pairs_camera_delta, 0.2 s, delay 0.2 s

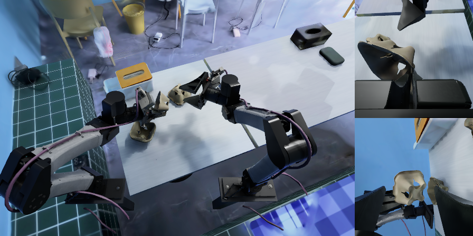R 31 -104 821, -84 -36 41, 22 47 85, 87. L -74 -20 795, 87 -22 43, 40 84 -38, 1. Camera 858, 1 -49 -87

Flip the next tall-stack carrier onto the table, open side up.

R: position x=-6 y=-19 z=+22 rotation rx=+11.8 ry=+10.4 rz=-16.7 grip=+1 | L: position x=-26 y=+9 z=-3 rotation rx=+7.7 ry=-14.8 rz=+12.2 grip=-1
